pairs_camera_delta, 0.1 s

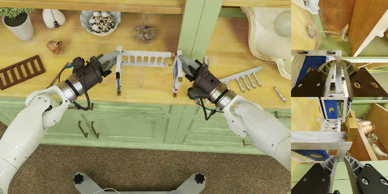R 119 -127 1023, -70 -67 25, 6 -40 -91, 12. L -93 -139 999, 75 -60 28, 1 -41 -91, 12. Camera 1048, 0 -40 -92

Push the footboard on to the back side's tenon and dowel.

R: position x=-7 y=-1 z=-1 rotation rx=+0.0 ry=-0.2 rz=-0.4 grip=-12 | L: rotation rx=+0.0 ry=+0.0 rz=-0.1 grip=-12
